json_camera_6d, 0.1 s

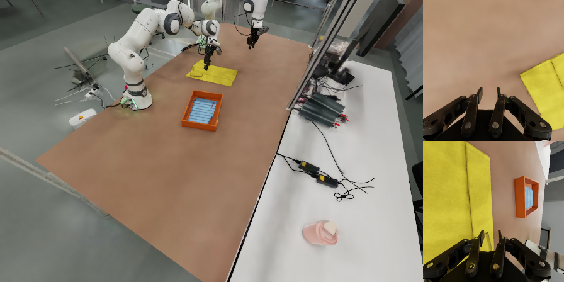R -49 -610 1417, -23 96 19, -17 15 -97, 39. L 350 -824 1474, -5 58 81, -73 53 -42, 40. Camera 877, 5 -58 -81
{"right": {"position": [-0.049, -0.610, 1.417], "rotation": [0.959, 0.252, -0.129, -0.170, 0.149, -0.974], "gripper": 0.039}, "left": {"position": [0.350, -0.824, 1.474], "rotation": [0.681, 0.613, -0.401, -0.731, 0.535, -0.424], "gripper": 0.040}}

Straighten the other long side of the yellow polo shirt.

{"right": {"position": [-0.049, -0.611, 1.416], "rotation": [0.959, 0.251, -0.129, -0.171, 0.154, -0.973], "gripper": 0.040}, "left": {"position": [0.350, -0.824, 1.474], "rotation": [0.680, 0.613, -0.402, -0.732, 0.534, -0.424], "gripper": 0.040}}
